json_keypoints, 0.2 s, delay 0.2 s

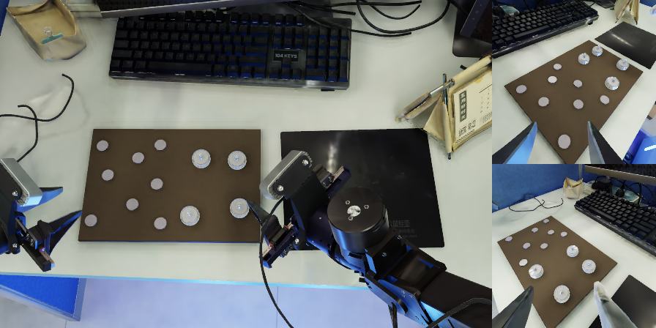R 283 -12 140, 59 70 -41, 75 -66 -4, 58. L 269 288 109, 60 -65 -46, -70 -71 10, 49. Camera 23 -9 861, 38 4 -92, 3 -100 -3
{"right": {"points": [212.3, -96.2, 189.0, 253.7, 13.2, 141.7, 312.1, -38.0, 138.3]}, "left": {"points": [196.7, 365.6, 164.9, 245.0, 263.2, 112.5, 292.7, 311.9, 106.0]}}

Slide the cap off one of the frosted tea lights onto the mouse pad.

{"right": {"points": [236.7, -52.4, 167.9, 264.7, 50.8, 101.2, 326.6, 4.8, 100.6]}, "left": {"points": [216.3, 371.4, 155.9, 245.5, 267.6, 93.6, 300.1, 306.6, 90.4]}}
